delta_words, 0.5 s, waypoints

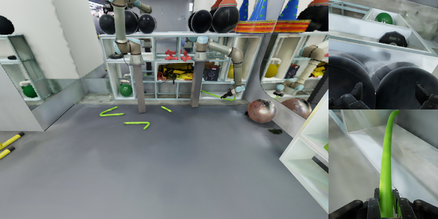R 858 926 1785, -57 67 47, 58 -6 81, 24. L -591 -75 1835, -9 87 48, -99 -1 -17, 88. Camera 971, 0 54 84, 100 1 0

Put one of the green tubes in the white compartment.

R left 1 down 11 away 5 close 24
